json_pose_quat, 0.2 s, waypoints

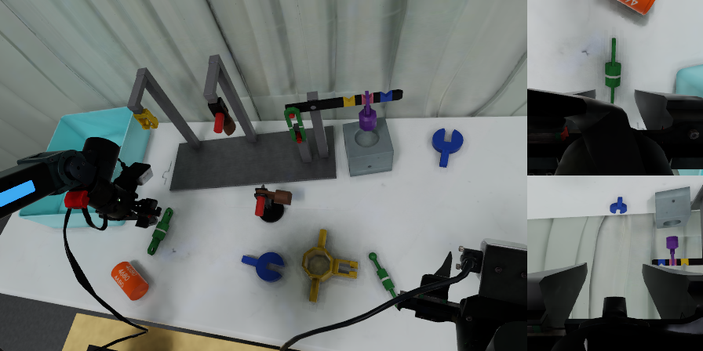R 308 -305 229, 87 -7 -49, 8 100 1, 58. L 370 305 83, 7 1 -100, 8 100 2, 51. Camera 165 -189 705, 45 32 -84, 20 -95 -26
{"right": {"position": [0.308, -0.305, 0.229], "rotation": [0.506, 0.036, 0.862, -0.018], "gripper": 0.058}, "left": {"position": [0.370, 0.305, 0.083], "rotation": [0.033, 0.040, 0.999, 0.007], "gripper": 0.051}}

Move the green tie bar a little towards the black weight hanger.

{"right": {"position": [0.303, -0.307, 0.238], "rotation": [0.510, 0.033, 0.859, -0.020], "gripper": 0.059}, "left": {"position": [0.366, 0.303, 0.076], "rotation": [0.007, 0.048, 0.999, 0.004], "gripper": 0.052}}
